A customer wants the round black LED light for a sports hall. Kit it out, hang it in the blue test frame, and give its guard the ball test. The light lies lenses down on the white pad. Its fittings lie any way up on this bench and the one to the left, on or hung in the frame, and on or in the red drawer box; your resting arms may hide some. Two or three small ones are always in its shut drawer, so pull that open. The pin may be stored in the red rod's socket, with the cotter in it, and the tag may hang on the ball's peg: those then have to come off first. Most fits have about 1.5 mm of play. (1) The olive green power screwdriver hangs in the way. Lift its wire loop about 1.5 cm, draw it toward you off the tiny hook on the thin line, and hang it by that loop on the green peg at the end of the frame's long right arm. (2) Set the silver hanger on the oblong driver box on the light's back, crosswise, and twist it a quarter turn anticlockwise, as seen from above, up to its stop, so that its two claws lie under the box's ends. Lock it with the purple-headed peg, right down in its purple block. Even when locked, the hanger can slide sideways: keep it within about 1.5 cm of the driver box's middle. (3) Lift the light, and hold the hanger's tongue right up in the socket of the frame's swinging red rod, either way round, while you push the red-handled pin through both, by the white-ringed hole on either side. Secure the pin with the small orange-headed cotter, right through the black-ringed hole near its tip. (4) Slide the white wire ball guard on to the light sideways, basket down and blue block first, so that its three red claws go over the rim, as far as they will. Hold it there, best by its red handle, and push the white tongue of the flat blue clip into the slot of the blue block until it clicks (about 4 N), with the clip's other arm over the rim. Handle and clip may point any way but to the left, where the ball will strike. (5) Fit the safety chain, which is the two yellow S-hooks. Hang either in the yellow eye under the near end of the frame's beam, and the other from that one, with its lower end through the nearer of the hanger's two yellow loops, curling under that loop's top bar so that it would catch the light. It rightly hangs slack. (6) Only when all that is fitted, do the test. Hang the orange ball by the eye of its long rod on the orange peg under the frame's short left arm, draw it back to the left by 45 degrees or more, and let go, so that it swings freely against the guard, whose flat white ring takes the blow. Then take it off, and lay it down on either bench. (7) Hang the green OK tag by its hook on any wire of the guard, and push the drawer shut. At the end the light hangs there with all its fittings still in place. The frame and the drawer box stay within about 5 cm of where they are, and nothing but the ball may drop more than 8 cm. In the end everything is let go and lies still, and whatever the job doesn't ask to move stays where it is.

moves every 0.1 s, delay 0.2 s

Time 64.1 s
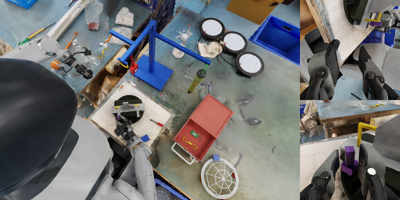C572 R449723297442499582582499558027e500691174 L411706353567560456540421453024e323645321

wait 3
R504500495 L505499496501501500500
R508500490 L509497493503502499500
R519500482499499500500 L520493483506505498500
R528498476499498500500 L528490475508506498500
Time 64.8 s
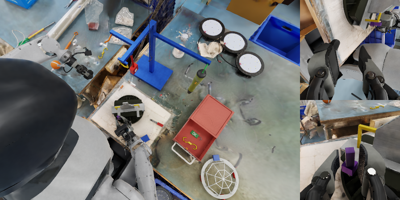C572 R450722296442498582582499558027e501690173 L413705352567560457539422452024e323644321

R544491482498492501500 L539486465510509497500
R556485489497486503500 L545484460512511497500
R568480499499485501500 L551481457512511495500
R568480500499485501500 L551480457512511495500
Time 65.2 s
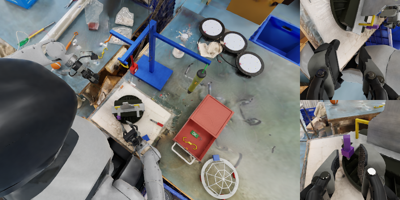C572 R462719288435496576576504565027e510683171 L425702341564565459533428438024e323645321

R569478501499488502506 L551480457513512495505
R569478502499489502506e555459536 L551480457513512495505
R566478499499492500505e558443537 L551483458513513495500
R571477496498495498500e550437535 L550486459513513495500
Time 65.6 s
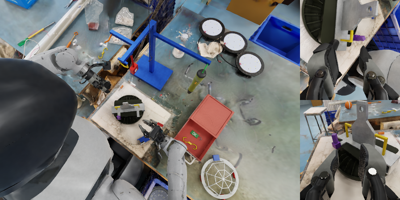C572 R487709286421492560560509580030e525675179 L445696324561569462520440422027e332657324

R576472495499503495500e531445513 L549491462512513497500
R575469494500509493500e517454495 L547496464512514498500
R564470493501517492500 L545503468513514499500
R550474492502521492500 L543509470514514500500
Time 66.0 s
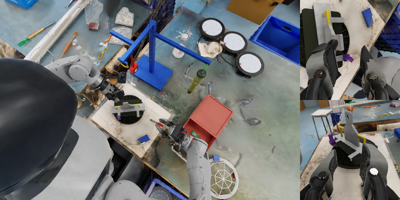C572 R511699284419493558557510581034e541657188 L464692309558574465503456410029e352669331

R538479490502519493500 L541518474514515502500e558494514
R530482492501515495500 L539526478514516503500e556489512
R519489494501510497500 L535540488515516506500
R512493496501506497500 L533549491515517507500
